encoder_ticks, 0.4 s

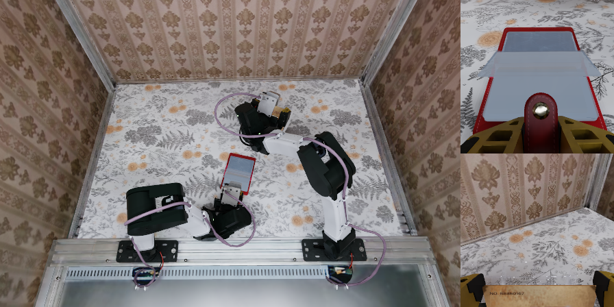R joints 37 116 74 11 66 26, 473 -135 159, 83 -52 -20, -52 -85 4, 84. L joints -78 106 30 29 -55 -40, 201 18 18, 88 -20 -42, -24 -97 -3, 21. Camera -166 -1 954, 49 3 -87, 0 -100 -3
2470,3373,2895,2179,2804,2349,84,1164,3255,2386,2379,1419,1596,21

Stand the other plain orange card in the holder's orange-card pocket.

2454,3381,2873,2249,2779,2317,78,1161,3254,2386,2383,1421,1587,0
